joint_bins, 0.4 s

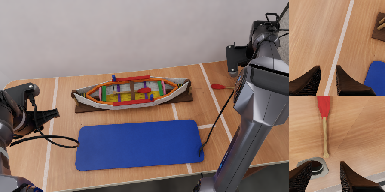R joints -30 124 -104 -11 65 -101, 391 -427 79, 6 -23 -97, 97 -22 11, 42. L joints 29 77 -48 1 47 10, 254 290 122, 30 16 -94, 32 -95 -6, 23. Camera -31 6 646, 56 -7 -83, -12 -99 0

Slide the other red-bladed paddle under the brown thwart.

125 137 121 129 131 126 111 128 128 128 128 128 128 59
